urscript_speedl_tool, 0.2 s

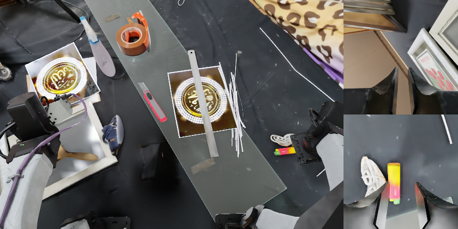R 419 716 150, 45 89 4, 13 -2 -99, 41. L -446 595 203, -69 55 47, 32 82 -48, 15. Camera 762, 0 93 37, 100 0 0

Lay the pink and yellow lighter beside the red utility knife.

speedl(in_tool([-0.002, -0.002, 0.001, 0.00, 0.00, 0.00]), a=5) # right
rq_move(138) # right
speedl(in_tool([0.000, 0.000, 0.000, 0.00, 0.00, 0.00]), a=5) # left
rq_move(207) # left
